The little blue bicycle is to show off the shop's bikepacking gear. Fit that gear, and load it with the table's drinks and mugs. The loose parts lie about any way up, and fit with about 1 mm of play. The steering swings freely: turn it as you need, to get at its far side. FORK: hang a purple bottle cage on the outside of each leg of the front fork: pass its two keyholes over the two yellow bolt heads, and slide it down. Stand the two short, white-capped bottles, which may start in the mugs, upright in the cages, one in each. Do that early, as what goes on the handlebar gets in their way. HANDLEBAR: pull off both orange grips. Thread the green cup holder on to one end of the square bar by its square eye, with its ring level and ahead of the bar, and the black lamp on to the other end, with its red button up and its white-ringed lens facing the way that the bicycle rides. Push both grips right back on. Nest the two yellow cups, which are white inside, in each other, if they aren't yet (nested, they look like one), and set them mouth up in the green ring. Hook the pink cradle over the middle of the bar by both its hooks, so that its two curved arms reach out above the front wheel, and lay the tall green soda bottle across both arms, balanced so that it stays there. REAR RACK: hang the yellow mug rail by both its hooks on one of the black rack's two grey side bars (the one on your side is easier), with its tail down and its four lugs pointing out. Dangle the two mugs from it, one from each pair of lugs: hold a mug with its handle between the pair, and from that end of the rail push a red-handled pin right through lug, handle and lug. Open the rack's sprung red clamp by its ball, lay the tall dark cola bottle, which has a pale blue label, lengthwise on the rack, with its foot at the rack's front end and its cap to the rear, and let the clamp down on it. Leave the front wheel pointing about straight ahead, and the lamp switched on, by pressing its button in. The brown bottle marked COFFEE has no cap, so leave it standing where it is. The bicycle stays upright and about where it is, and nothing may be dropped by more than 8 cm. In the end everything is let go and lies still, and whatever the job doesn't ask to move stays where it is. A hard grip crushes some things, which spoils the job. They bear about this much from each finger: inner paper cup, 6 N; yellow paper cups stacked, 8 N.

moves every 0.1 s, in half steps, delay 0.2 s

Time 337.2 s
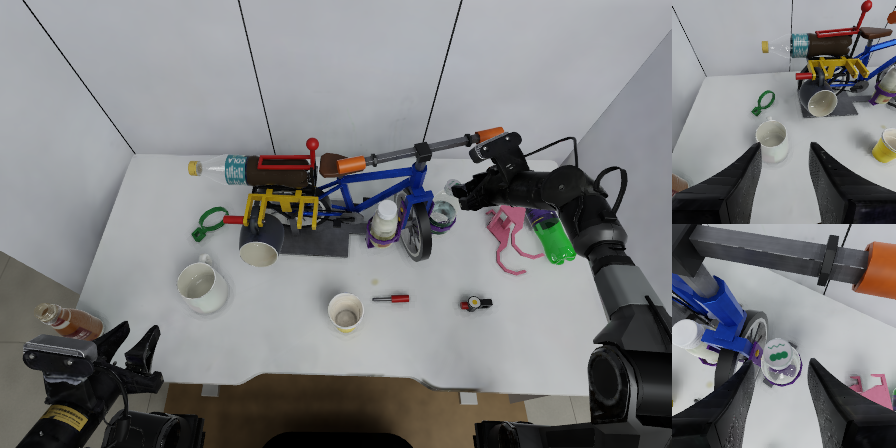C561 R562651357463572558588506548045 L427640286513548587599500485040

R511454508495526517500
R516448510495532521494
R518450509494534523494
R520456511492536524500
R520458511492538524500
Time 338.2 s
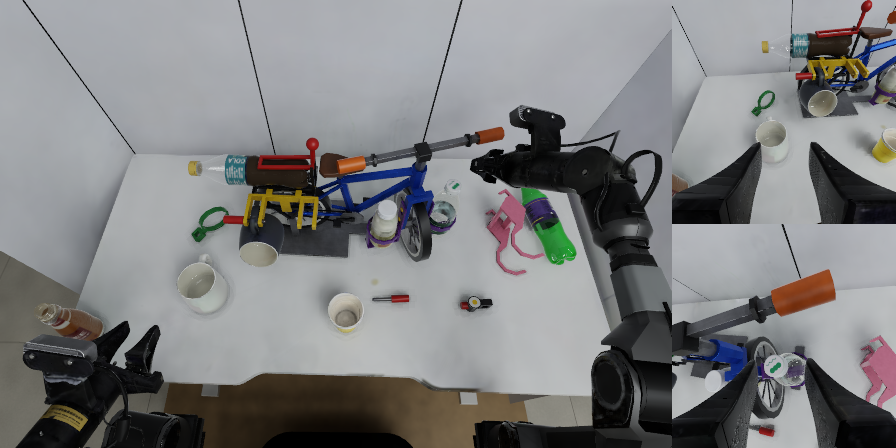C561 R568638359470571564593537502039 L427640286513548587599500485040

R518470509494536527500
R516472510492536528500
R515472508492536528500
R515474508492536528500
R515478508492534528500
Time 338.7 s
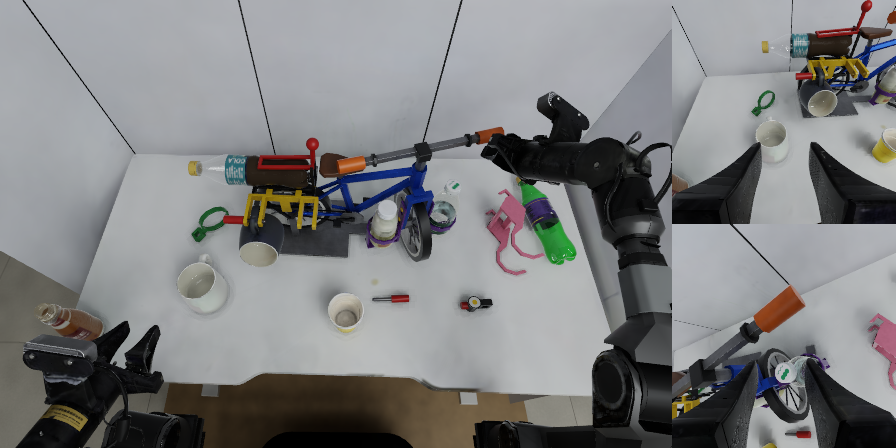C561 R572633360474570567581553475039 L427640286513548587599500485040

R515478508492534528500
R515478508492534528500
R513480506492536528500
R513482508490536528500
R513484508490536528500
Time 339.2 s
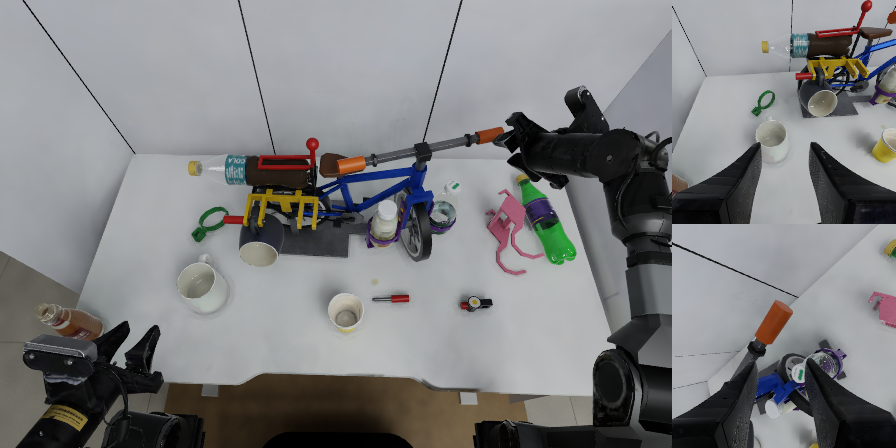C561 R575628360478569568560565453039 L427640286513548587599500485040

R513484508492534528500
R514488510492534528500
R514492510490534528500
R513500518492534526500
R510508527492532526500
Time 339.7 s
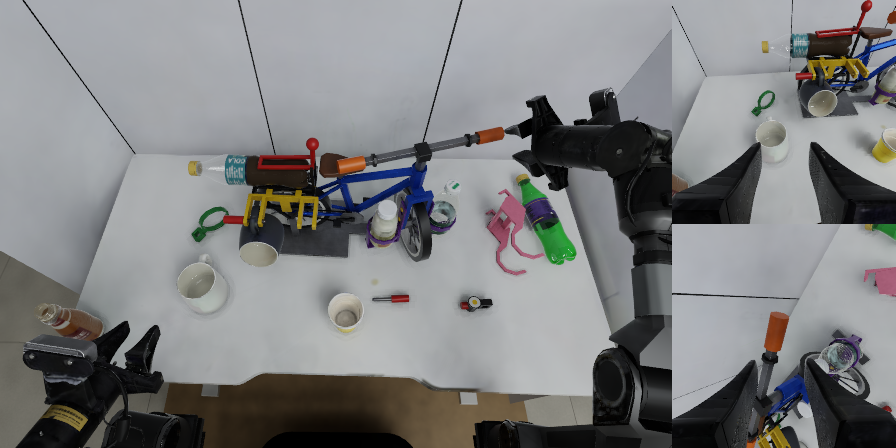C561 R577624360481570569532571437039 L427640286513548587599500485040

R505516530496520515500
R499518531499510508500
R496516529
R496516527
R494516527
